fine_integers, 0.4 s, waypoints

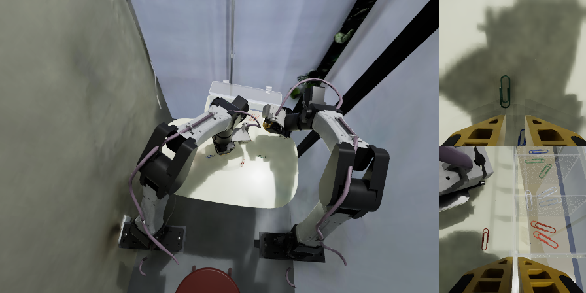R 403 -134 94, 23 70 -67, 97 -15 18, 2. L 327 22 28, -5 3 -100, -94 -35 4, 13. Camera 8 16 817, 38 2 -92, 7 -100 1
40279,-13368,9375,-18766,-17496,-9943,230,32674,2152,2768,25782,-17855,-870,1336

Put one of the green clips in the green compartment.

40272,-13365,9373,-18752,-17508,-9929,0,33649,1456,3478,25570,-18131,-275,1314
